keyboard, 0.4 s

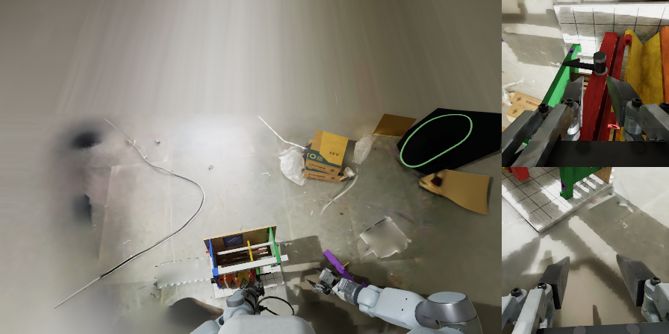R 228 1495 333, -59 66 46, 52 -11 84, 51. L 3 1398 287, 20 82 53, -96 28 -7, 24. Camera 1564, -1 87 50, 100 2 0

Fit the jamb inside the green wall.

R> d55 f7 w19 k2 e9 x1 L> d6 r45 s14 i3 e9 j2 z53
